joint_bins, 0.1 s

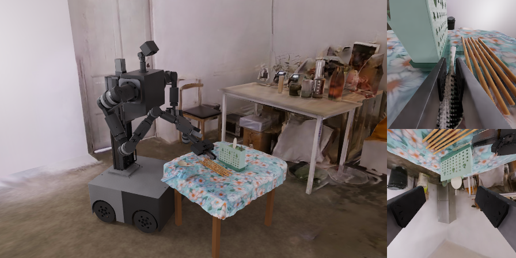R joints 122 -82 29 117 -5 -78 43, 444 -125 268, 76 41 -51, -46 89 3, 74. L joints -92 -98 146 -58 96 29 -104, 501 25 44, 84 -43 -33, -45 -89 0, 12. Camera 1000 -1736 916, -32 88 -34, 94 35 0

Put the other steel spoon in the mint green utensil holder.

128 128 128 128 128 128 128 217 131 131 128 122 127 128 130 0
